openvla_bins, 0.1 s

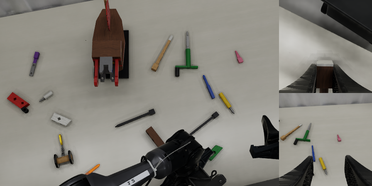R 298 60 672, -11 -66 75, 99 -13 4, 40. L 132 233 842, 16 52 84, -80 57 -20, 20. Camera 904, 0 -33 -94

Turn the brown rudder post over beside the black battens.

128 128 128 128 128 128 101 128 128 129 128 128 128 20
